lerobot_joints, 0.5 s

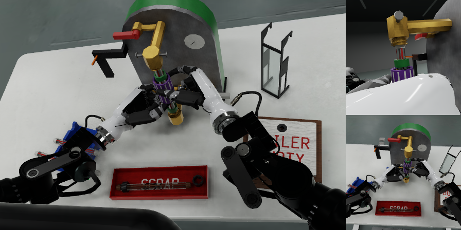R joints 29 -18 34 91 -57 -23 0, 441 -10 175, 20 94 27, 98 -18 -10, 36, tips -42 122 189, -44 176 205, -49 122 152, -69 128 142, -89 134 133. L joints -30 10 -30 -66 45 6 -24, 440 -10 120, 14 -95 29, 99 14 -2, 14, tips 37 103 197, 40 153 209, 44 111 154, 66 116 149, 87 119 142. Camera 6 -209 714, 53 25 -81, 13 -97 -22
{"right_j1.pos": 28.7, "right_j2.pos": -18.0, "right_j3.pos": 34.5, "right_j4.pos": 90.7, "right_j5.pos": -57.1, "right_j6.pos": -22.5, "right_j7.pos": -0.1, "right_grip.pos": 38, "right_thumb_x.pos": -42.1, "right_thumb_y.pos": 121.7, "right_thumb_z.pos": 188.9, "right_index_x.pos": -44.2, "right_index_y.pos": 176.3, "right_index_z.pos": 205.1, "right_middle_x.pos": -49.3, "right_middle_y.pos": 121.9, "right_middle_z.pos": 151.5, "right_ring_x.pos": -68.9, "right_ring_y.pos": 127.9, "right_ring_z.pos": 141.6, "right_little_x.pos": -88.6, "right_little_y.pos": 134.4, "right_little_z.pos": 132.5, "left_j1.pos": -30.2, "left_j2.pos": 10.4, "left_j3.pos": -29.8, "left_j4.pos": -66.2, "left_j5.pos": 45.0, "left_j6.pos": 6.0, "left_j7.pos": -23.9, "left_grip.pos": 13, "left_thumb_x.pos": 37.5, "left_thumb_y.pos": 103.2, "left_thumb_z.pos": 196.9, "left_index_x.pos": 40.3, "left_index_y.pos": 153.1, "left_index_z.pos": 209.0, "left_middle_x.pos": 43.6, "left_middle_y.pos": 111.2, "left_middle_z.pos": 154.5, "left_ring_x.pos": 65.5, "left_ring_y.pos": 115.5, "left_ring_z.pos": 148.5, "left_little_x.pos": 86.9, "left_little_y.pos": 118.6, "left_little_z.pos": 142.1}

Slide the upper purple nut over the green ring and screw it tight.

{"right_j1.pos": 29.8, "right_j2.pos": -19.0, "right_j3.pos": 36.7, "right_j4.pos": 89.5, "right_j5.pos": -51.4, "right_j6.pos": -15.6, "right_j7.pos": 1.6, "right_grip.pos": 23, "right_thumb_x.pos": -42.1, "right_thumb_y.pos": 121.7, "right_thumb_z.pos": 188.9, "right_index_x.pos": -44.1, "right_index_y.pos": 176.4, "right_index_z.pos": 205.1, "right_middle_x.pos": -49.2, "right_middle_y.pos": 121.9, "right_middle_z.pos": 151.4, "right_ring_x.pos": -68.9, "right_ring_y.pos": 127.9, "right_ring_z.pos": 141.6, "right_little_x.pos": -88.6, "right_little_y.pos": 134.4, "right_little_z.pos": 132.5, "left_j1.pos": -30.3, "left_j2.pos": 10.4, "left_j3.pos": -29.8, "left_j4.pos": -66.2, "left_j5.pos": 45.1, "left_j6.pos": 6.0, "left_j7.pos": -23.9, "left_grip.pos": 0, "left_thumb_x.pos": 37.4, "left_thumb_y.pos": 102.6, "left_thumb_z.pos": 197.0, "left_index_x.pos": 40.3, "left_index_y.pos": 152.7, "left_index_z.pos": 208.9, "left_middle_x.pos": 43.6, "left_middle_y.pos": 111.2, "left_middle_z.pos": 154.5, "left_ring_x.pos": 65.5, "left_ring_y.pos": 115.5, "left_ring_z.pos": 148.5, "left_little_x.pos": 86.9, "left_little_y.pos": 118.6, "left_little_z.pos": 142.1}
